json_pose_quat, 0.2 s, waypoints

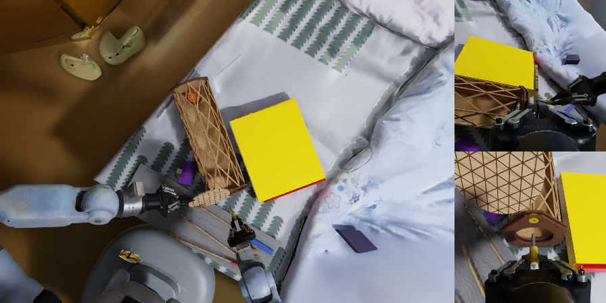R 439 -146 181, 36 42 -83, 76 -65 0, 13. L 437 11 308, 37 -67 -64, -63 -69 36, 5. Camera 570 -40 1460, 5 3 -100, 49 -87 0
{"right": {"position": [0.439, -0.146, 0.181], "rotation": [0.120, -0.869, -0.403, -0.262], "gripper": 0.013}, "left": {"position": [0.437, 0.011, 0.308], "rotation": [0.298, 0.868, -0.260, 0.301], "gripper": 0.005}}

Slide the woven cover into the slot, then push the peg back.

{"right": {"position": [0.440, -0.146, 0.182], "rotation": [0.119, -0.871, -0.401, -0.259], "gripper": 0.000}, "left": {"position": [0.466, -0.007, 0.312], "rotation": [0.293, 0.868, -0.260, 0.305], "gripper": 0.000}}
